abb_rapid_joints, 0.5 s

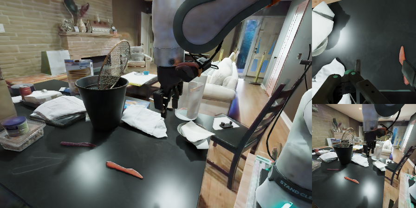R joints 1 -22 16 -145 -3 120 18, 389 92 283, -3 -15 -99, 0 99 -15, 67. Camera 159 505 522, 52 -74 -41, -80 -59 6
MoveAbsJ [0.7,-21.8,15.8,-144.8,-2.6,120.3,17.9], vmax, fine, tool0;
g_MoveTo 67.2;

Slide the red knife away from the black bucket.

MoveAbsJ [-2.0,4.6,14.5,-141.5,-16.8,164.6,17.4], vmax, fine, tool0;
g_MoveTo 48.4;
